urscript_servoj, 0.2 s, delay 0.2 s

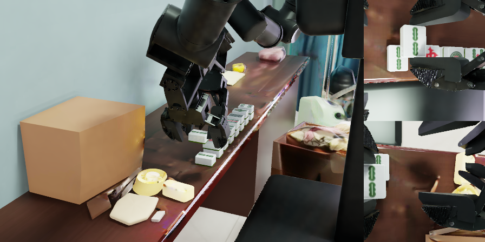R joints -25 -7 74 -112 18 78 43, 225 169 72, 0 48 -88, 100 1 1, 45. L joints 1 85 -47 -128 14 18 -31, 200 232 68, 0 -48 -88, -100 0 0, 82. Camera -135 1104 478, 38 -86 -35, -92 -40 0
servoj([-0.4427, -0.1210, 1.3002, -1.9621, 0.3083, 1.3579, 0.7539]) # right
rq_move(116) # right
servoj([0.0181, 1.4900, -0.8136, -2.2301, 0.2523, 0.3074, -0.5392]) # left
rq_move(0) # left

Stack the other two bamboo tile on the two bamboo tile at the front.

servoj([-0.3653, -0.0923, 1.3153, -1.8750, 0.3175, 1.2831, 0.6829]) # right
rq_move(145) # right
servoj([0.0274, 1.6101, -0.8041, -2.2352, 0.3238, 0.2219, -0.5128]) # left
